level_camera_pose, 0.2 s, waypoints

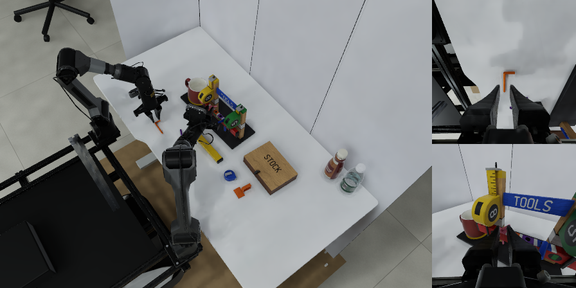R -21 1168 877, 42 16 89, 90 -3 -42, 13. L -245 1236 885, 10 99 -14, 82 -1 57, 19. Camera 1291, 0 85 52, 100 0 0
R495792469542516589590497458013 L439809471510599486582499557019

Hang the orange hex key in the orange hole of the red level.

R494790467542514590591498457012 L439809471510598486582500557019
